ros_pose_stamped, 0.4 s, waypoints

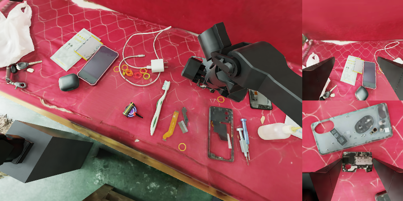R 420 -68 14, 33 -3 -94, -11 -99 -1, 61. L 345 405 277, 74 2 -67, 1 -100 -3, 86. Camera 143 34 479, 30 11 -95, 37 -93 1
right_pose: {position: {x: 0.4200, y: -0.0682, z: 0.0141}, orientation: {x: 0.984, y: -0.056, z: 0.170, w: 0.006}}
right_gripper: {position: 0.0611}
left_pose: {position: {x: 0.3445, y: 0.4054, z: 0.2767}, orientation: {x: -0.913, y: 0.002, z: -0.407, w: 0.013}}
left_gripper: {position: 0.0860}

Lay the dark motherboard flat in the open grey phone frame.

right_pose: {position: {x: 0.4203, y: -0.0737, z: 0.0273}, orientation: {x: 0.982, y: -0.086, z: 0.168, w: 0.018}}
right_gripper: {position: 0.0551}
left_pose: {position: {x: 0.3445, y: 0.4051, z: 0.2768}, orientation: {x: -0.913, y: 0.003, z: -0.407, w: 0.012}}
